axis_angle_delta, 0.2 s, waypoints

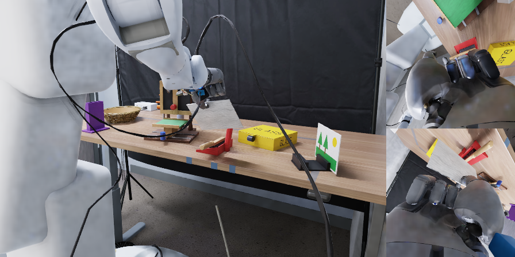R 292 -187 188, 51 4 -86, -86 7 -51, 0, tips -40 -161 228, -38 -166 228, -20 -146 137, 1 -147 132, 19 -153 122. L 366 -6 214, -33 19 -92, 16 -96 -25, 26, tips -35 152 232, -33 185 232, -8 146 136, 12 148 131, 31 154 121. Camera -554 -615 336, 85 48 -23, 50 -87 1

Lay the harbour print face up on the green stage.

right position: -0.3 2.6 -0.4; rotation: -0.42 -0.23 0.88 6.1
left position: 0.3 2.5 1.9; rotation: -0.12 0.74 0.67 5.7; gripper: 2.9; thumb: 0.0 0.1 0.0; index: 0.0 0.0 0.0; middle: 0.0 0.0 0.0; ring: 0.0 0.0 0.0
